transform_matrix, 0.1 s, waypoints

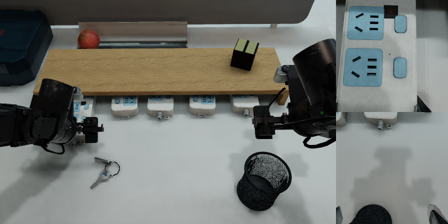R 296 -234 151, 45 0 -89, 1 -100 0, 87. L 379 231 22, 55 3 -84, 4 -100 -1, 70. Camera -37 0 607, 64 0 -77, -1 -100 0
right matrix: 0.891 0.009 0.454 0.296 0.009 -1.000 0.002 -0.234 0.454 0.002 -0.891 0.151; gripper: 0.087
left matrix: 0.836 0.037 0.547 0.379 0.026 -0.999 0.027 0.231 0.547 -0.008 -0.837 0.022; gripper: 0.070

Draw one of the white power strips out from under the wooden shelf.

right matrix: 0.891 0.005 0.453 0.296 0.005 -1.000 0.000 -0.233 0.453 0.002 -0.891 0.150; gripper: 0.088
left matrix: 0.837 0.041 0.545 0.379 0.030 -0.999 0.030 0.230 0.546 -0.009 -0.838 0.022; gripper: 0.062
